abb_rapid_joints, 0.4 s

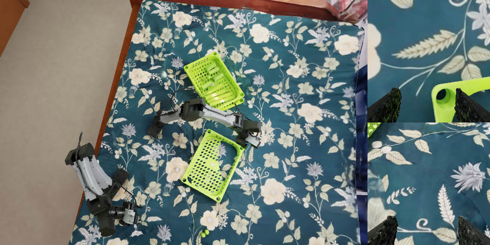R joints -32 45 32 -43 -40 -45, 229 -244 153, 70 32 -64, 42 -91 1, 55. L joints 23 129 105 -37 19 20, 527 395 91, 55 -12 -83, -8 -99 9, 51. Camera 334 4 1265, -16 24 -96, 84 55 0
T_ROB_R: MoveAbsJ [-31.8,45.3,32.2,-42.9,-39.7,-45.0], vmax, fine, tool0;
T_ROB_R: g_MoveTo 55.2;
T_ROB_L: MoveAbsJ [22.7,129.0,105.4,-36.8,18.6,20.4], vmax, fine, tool0;
T_ROB_L: g_MoveTo 50.8;

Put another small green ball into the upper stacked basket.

T_ROB_R: g_MoveTo 55.4;
T_ROB_L: MoveAbsJ [4.2,135.1,108.6,-20.6,25.6,21.0], vmax, fine, tool0;
T_ROB_L: g_MoveTo 51.9;
